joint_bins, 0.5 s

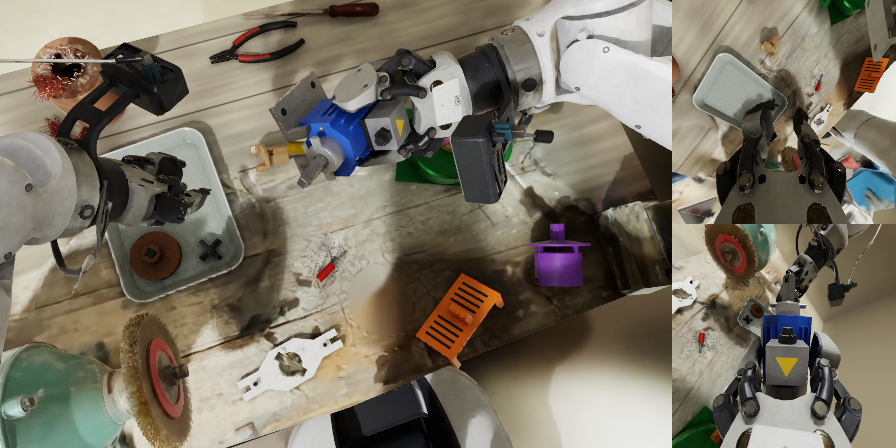R joints 29 -59 -27 -71 -53 -33 -46, 513 17 273, 0 97 -22, 66 17 73, 65. L joints -57 -66 69 -72 -62 -40 -54, 523 196 210, 14 -43 -89, -72 -66 21, 25. Camera 344 107 703, 19 -11 -98, -31 -95 4

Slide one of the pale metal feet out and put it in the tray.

123 124 128 137 104 145 100 51 124 121 112 151 72 165 85 51
